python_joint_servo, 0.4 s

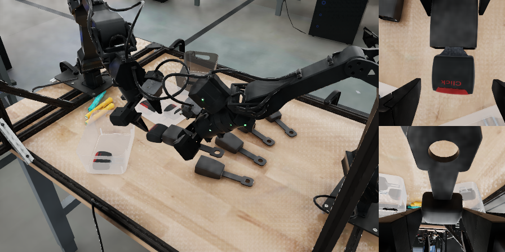R joints 25 93 58 -10 15 11, -142 -47 134, -4 73 -68, -99 -11 -5, 50. L joints -27 118 112 -71 -20 -32, -160 40 162, 21 -33 -92, -98 -13 -17, 61. Camera -647 -421 705, 62 44 -65, 58 -82 0
right.servo_j([0.429, 1.615, 1.016, -0.182, 0.262, 0.199])
right.gripper.move(0.050)
left.servo_j([-0.471, 2.067, 1.947, -1.232, -0.345, -0.553])
left.gripper.move(0.061)

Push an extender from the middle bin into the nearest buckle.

right.servo_j([0.463, 1.568, 0.892, -0.069, 0.237, 0.167])
right.gripper.move(0.008)
